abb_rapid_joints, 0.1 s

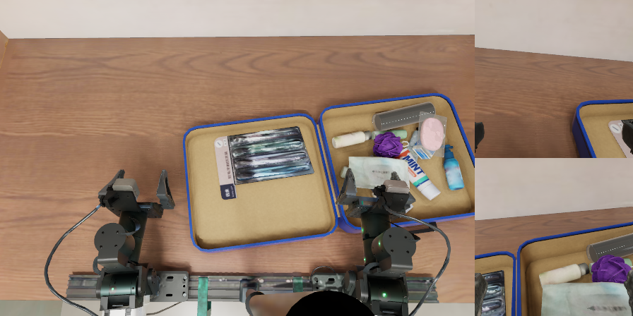R joints -3 0 2 -9 1 4, 236 -266 193, 99 -8 -12, -9 -99 -7, 94. L joints 3 1 1 -8 7 -6, 238 248 178, 99 -5 -14, -3 -99 11, 94. Camera 18 16 914, 34 2 -94, 1 -100 -2
T_ROB_R: MoveAbsJ [-2.6,0.2,2.2,-9.2,0.7,4.2], vmax, fine, tool0;
T_ROB_R: g_MoveTo 94.2;
T_ROB_L: MoveAbsJ [2.7,0.8,1.1,-8.4,6.6,-5.8], vmax, fine, tool0;
T_ROB_L: g_MoveTo 93.7;

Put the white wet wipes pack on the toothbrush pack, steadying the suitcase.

T_ROB_R: MoveAbsJ [-3.3,2.8,3.8,-9.3,0.2,5.8], vmax, fine, tool0;
T_ROB_L: MoveAbsJ [1.9,0.9,1.6,-9.3,6.2,-6.3], vmax, fine, tool0;
T_ROB_L: g_MoveTo 54.0;
